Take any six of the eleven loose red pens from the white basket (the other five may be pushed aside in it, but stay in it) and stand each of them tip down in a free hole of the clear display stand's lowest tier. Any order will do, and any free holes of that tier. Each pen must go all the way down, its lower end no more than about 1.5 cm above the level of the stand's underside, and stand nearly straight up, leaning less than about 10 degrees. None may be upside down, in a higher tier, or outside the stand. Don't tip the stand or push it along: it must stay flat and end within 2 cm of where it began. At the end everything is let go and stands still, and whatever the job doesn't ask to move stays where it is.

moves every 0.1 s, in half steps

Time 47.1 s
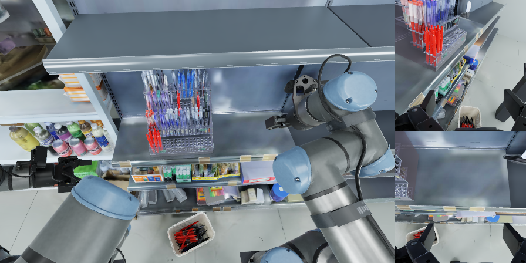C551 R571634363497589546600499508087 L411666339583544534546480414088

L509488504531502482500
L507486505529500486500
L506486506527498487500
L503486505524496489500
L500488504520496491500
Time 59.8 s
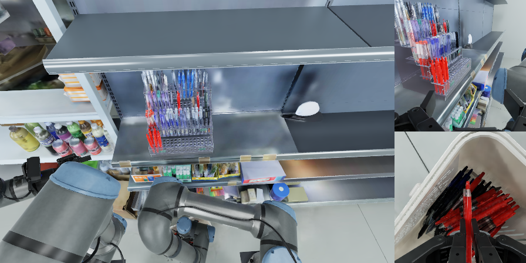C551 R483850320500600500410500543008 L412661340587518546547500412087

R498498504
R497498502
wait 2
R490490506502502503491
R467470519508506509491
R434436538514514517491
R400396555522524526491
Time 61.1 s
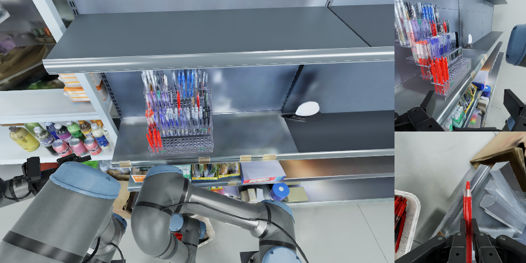C551 R448802340465588533440452564008 L412661340587518546547500412087

R428300544515538554491
R440266544512544565491
R446286538511538559491
R471284533505538562491
R493260532501542573491
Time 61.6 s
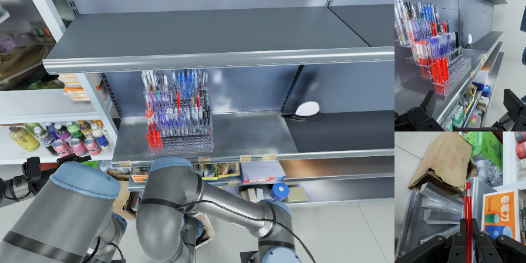C551 R435751350443560556494429570008 L412661340587518546547500412087

R497284527499538567491
R521294520495534567491
R546286520492536574491
R580218523487546602491
R600256521484540597491
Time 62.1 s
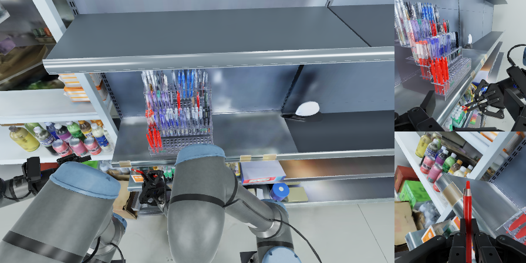C551 R444697355437524574558451565008 L412661340587518546547500412087

R608298516482532589491
R606338513482526577491
R597378509484520565491
R577416506488516548491
R549452504492508530491
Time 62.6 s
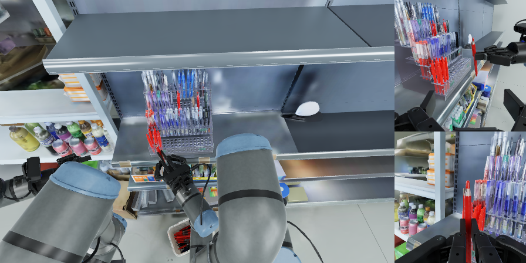C551 R465666358445501583583496555008 L412661340587518546547500412087

R522480501496504514491
R504496500
hold
hold
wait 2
R495502512
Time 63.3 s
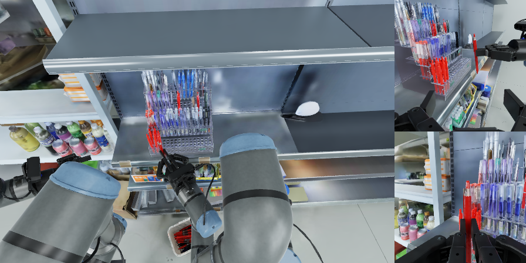C551 R467664358446500584584500554008 L412661340587518546547500412087

R487508546505500504491
R486516591509500508491
R494524626515500510491
R508524627514500508491
R514520596512500505491
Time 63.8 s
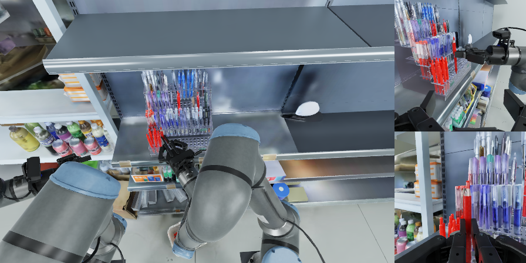C551 R466668379446490583584501555008 L412661340587518546547500412087

R510510545505500501491
R503504512
hold
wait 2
R503506501
R503514501
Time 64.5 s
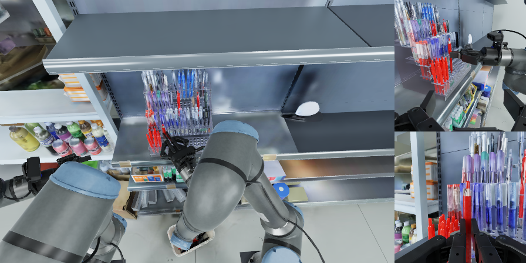C551 R466669383446489583584500555008 L412661340587518546547500412087

R503526501
R500532500
R500534500
R500534500
R500534500
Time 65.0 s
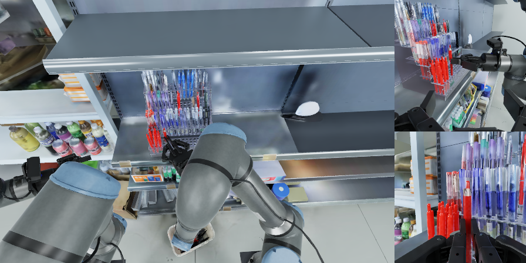C551 R467676383446489583584500555008 L412661340587518546547500412087

R500534500
R500522500
R500522500
R500522500
R500522500
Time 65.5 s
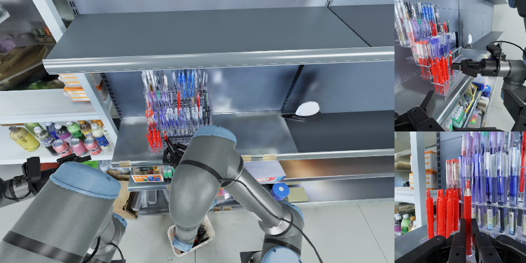C551 R467682383446489583584500555008 L412661340587518546547500412087

R500518500
R500516500
R500516500
R500512500
R500506500
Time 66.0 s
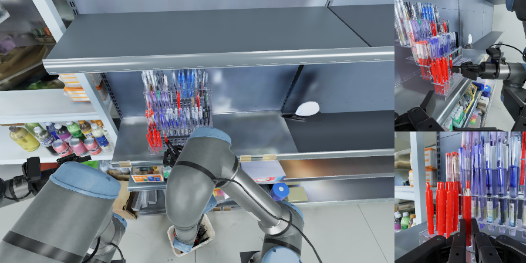C551 R467684383446489583584500555008 L412661340587518546547500412087

R500504500
R500502500501502502514
R500502500501502502511
R500502500500500500511
hold
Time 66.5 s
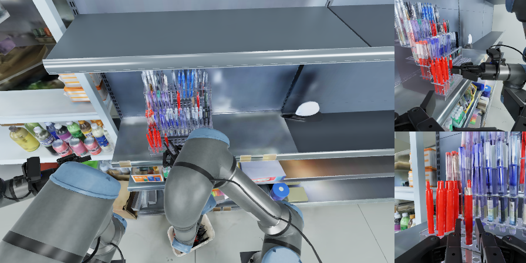C551 R467685383446488583584500555020 L412661340587518546547500412087

hold
hold
hold
hold
hold
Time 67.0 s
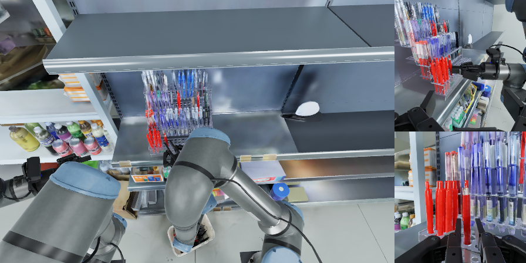C551 R467685383446488583584500554019 L412661340587518546547500412087

hold
hold
R501500495
R506498490
R509498488
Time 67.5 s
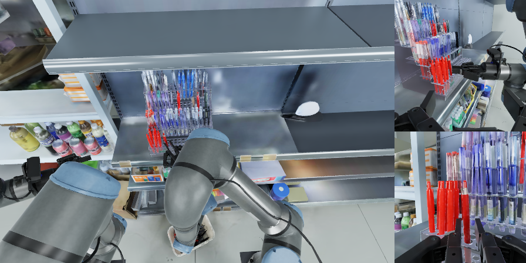C551 R467685382446488583584500555019 L412661340587518546547500412087

R509496488
R508496491
R505496493
R507488492
R509480488
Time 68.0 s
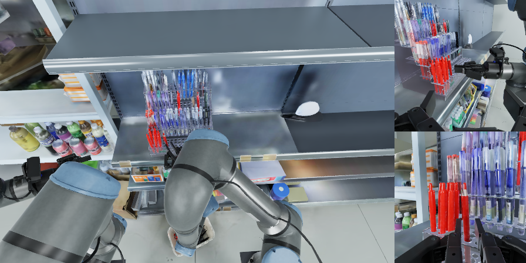C551 R469683380446488583584500555019 L412661340587518546547500412087

R513474483
R509482488
R505490493
hold
hold
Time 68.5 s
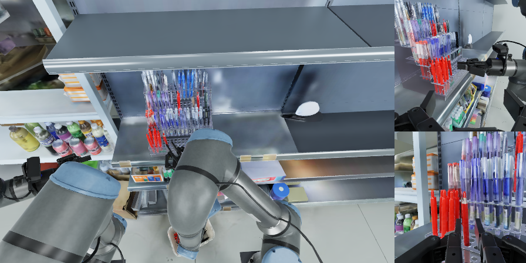C551 R470681378446488583584500555019 L412661340587518546547500412087

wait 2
R498492492
R495470468495500499500
R496444437490500494500
R508426414486500492500
R522428414488500491500
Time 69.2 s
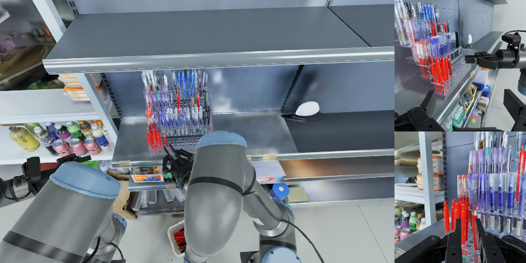C551 R470671367446495584584500554019 L412661340587518546547500412087

R532442426489500493500
R528464452493500495500
R515484478
R504496495
hold
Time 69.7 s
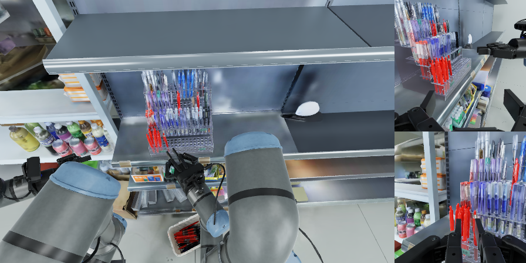C551 R474665359446501584584500554019 L412661340587518546547500412087

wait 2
R494508501502498496500
R471532503504496484500
R442570503506490466500
R414616508506484446500
R403666512505478433500
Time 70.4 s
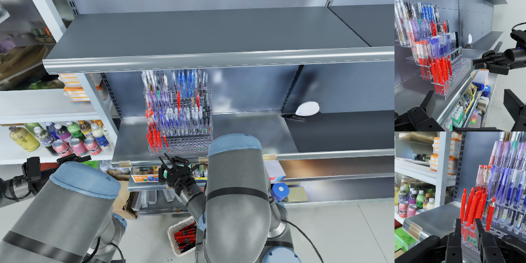C551 R464679360441511580577479560019 L412661340587518546547500412087

R403718516503472420500
R419770516496468412500
R448812514488464407500
R478714506488476440500
R506730499482474441500
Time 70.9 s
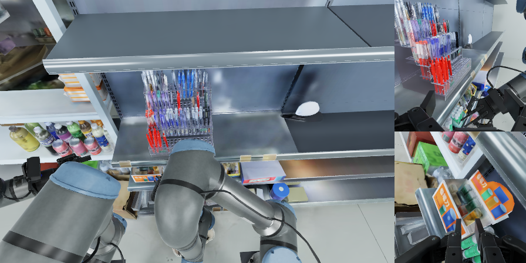C551 R450732362442549565539447575019 L412661340587518546547500412087

R536766486475470436500
R537738488477474444500
R562732471471474450500
R590746455464472449500
R584720461468476456500
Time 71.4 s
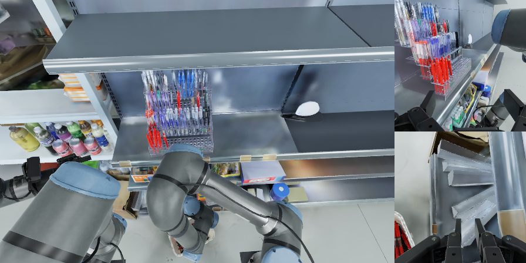C551 R461785357459582540500456590019 L412661340587518546547500412087

R596692447466480464500
R608686431462482466500
R644730406449476460500
R627678408455482470500
R602626425465488479500
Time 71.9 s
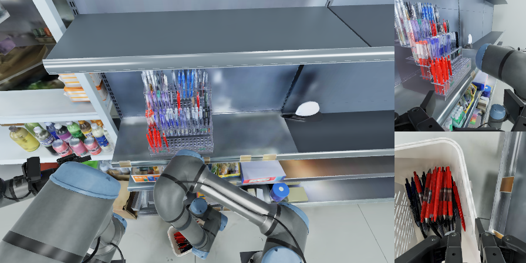C551 R488831340481598503476492597019 L412661340587518546547500412087

R565576449479494487500
R531534478490498494500
R508508493
hold
hold
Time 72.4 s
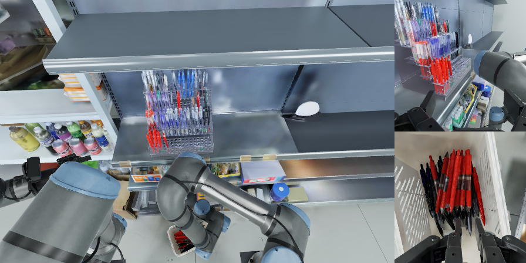C551 R494838335485599496475500597019 L412661340587518546547500412087

hold
R503512494495506499500
R514542476482524492500
R527578455468546484500
R539600436456564475500
R541600430453570470500
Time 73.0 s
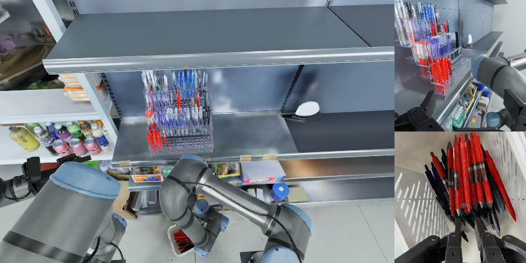C551 R498851327492597479504521598019 L412661340587518546547500412087

R538584437458564471500
R525556456474546478500
R513526479487522489500
R505508493495506496500
R502502499
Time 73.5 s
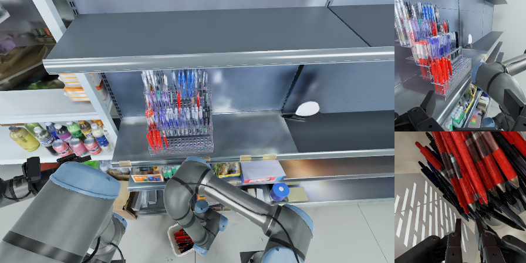C551 R502860319496593465532535588019 L412661340587518546547500412087

hold
hold
R500504500503500501491
R501510497503500501491
R501514495503500501492
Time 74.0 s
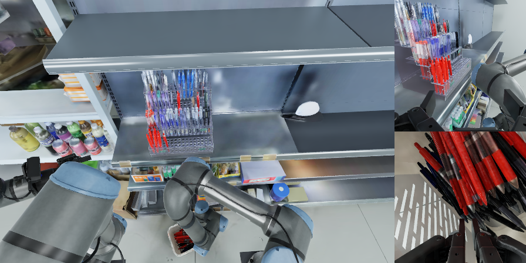C551 R502861319496594466532534589010 L412661340587518546547500412087

R501512495
R501510497
R501510497
R501510495
R501508495
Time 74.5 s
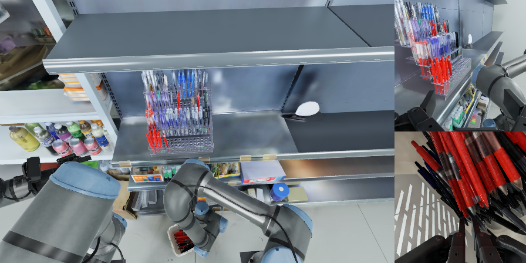C551 R502863319496594466532534589010 L412661340587518546547500412087

R502508496
R499506498
R496504498
R494502497
R494502497
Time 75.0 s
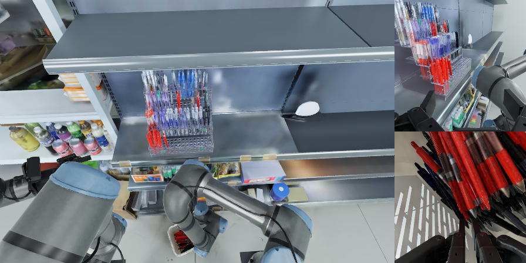C551 R501864318496594466532534589010 L412661340587518546547500412087

R496500498
R498500497499498498500
R497500495499496498500
R495500496500494500500
R494500497501494502500
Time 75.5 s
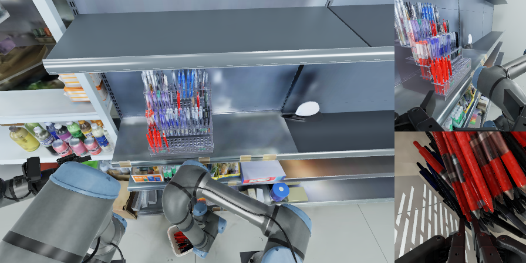C551 R501864318497594466530534589010 L412661340587518546547500412087

R496500498500486500500
R498502497500478500500
R499502498500472500500
R498500497500472500500
R497500499500472500500
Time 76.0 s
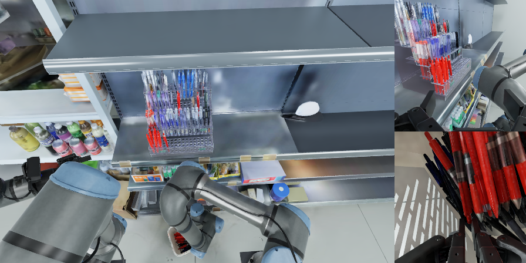C551 R500864317503594466514534593010 L412661340587518546547500412087

R497500499500472500500
R496500500500472500500
R497500499500472500500
R496500500500482500500
R498500501500492500500
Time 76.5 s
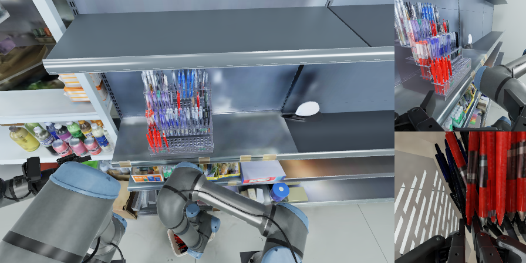C551 R500864317509594466496534594010 L412661340587518546547500412087

hold
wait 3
R499502498
R498502497
R499502498500500500489
R502502499500500500489
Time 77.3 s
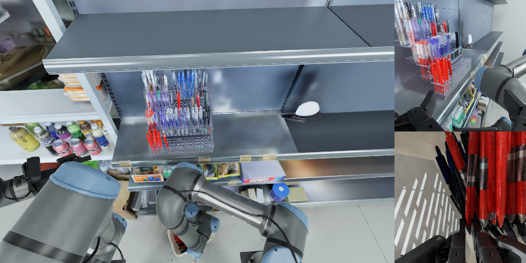C551 R499864317509594467496534594010 L412661340587518546547500412087

R502502499500500500490
R502502499500500500494
R502502499499500498494
R502502499499500498494
R500500500
R500500500
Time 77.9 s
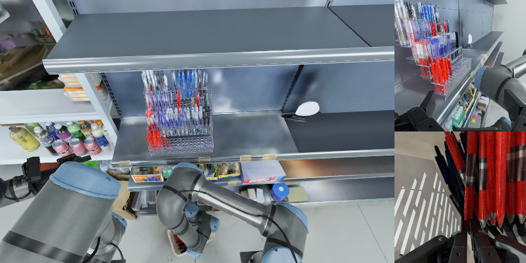C551 R500864317510594466496534594006 L412661340587518546547500412087

R503496498
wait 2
R498496501
R498492504
R497482506
R496476509
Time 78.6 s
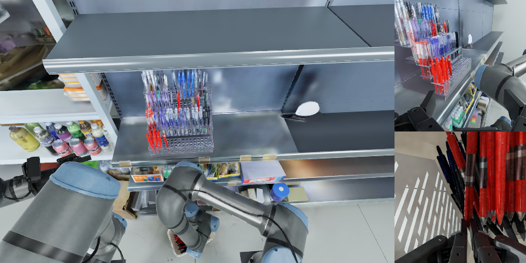C551 R499863317510594466496534594006 L412661340587518546547500412087

R504472514507500500494
R511474519513500502494
R516476521518498503494
R511482515514498501494
R511482515514498501494
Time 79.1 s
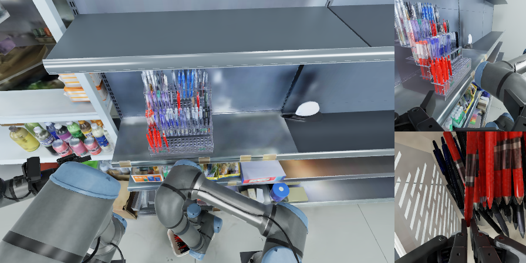C551 R502857321509596475495525597006 L412661340587518546547500412087

R510480517514500501494
R514476520517500502494
R509482516514500501494
R511482515514498501494
R512482516514498501494
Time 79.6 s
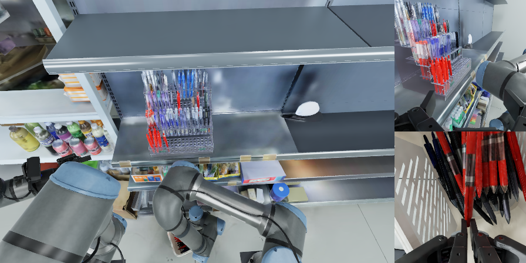C551 R505853324509599487494514599006 L412661340587518546547500412087

R515476519517498502494
R511482515513500502494
R504490507507500500494
hold
hold
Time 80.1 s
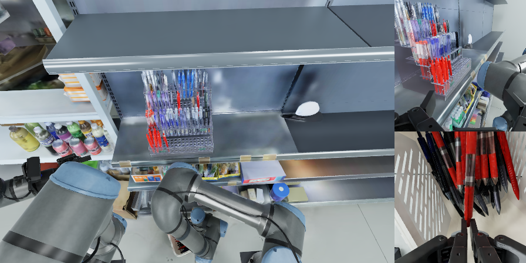C551 R507850326509599494494507600006 L412661340587518546547500412087

hold
hold
R492494507502498503494
R471476521508492507494
R441448541516482512494
R406416561523472517494
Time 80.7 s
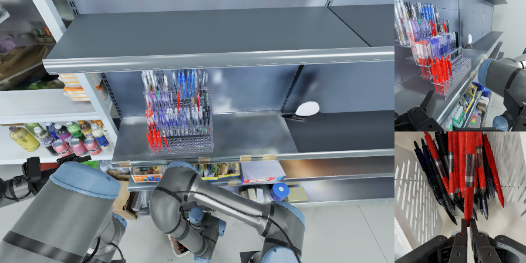C551 R502847330505600498489502599006 L412661340587518546547500412087

R379384574531464522494
R357348584537460525494
R345314587545456527494
R340278587552454530494
R344246578559454531494
